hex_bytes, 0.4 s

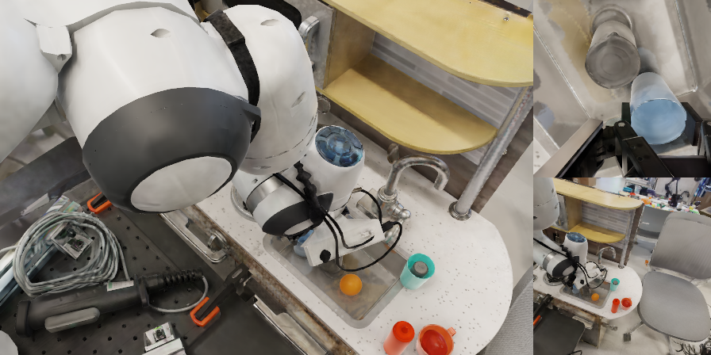R 76 860 469, -7 99 12, -92 -2 -39, 49. Camera 856, 0 82 58, 100 0 0

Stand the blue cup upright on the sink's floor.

803806802800800800E87
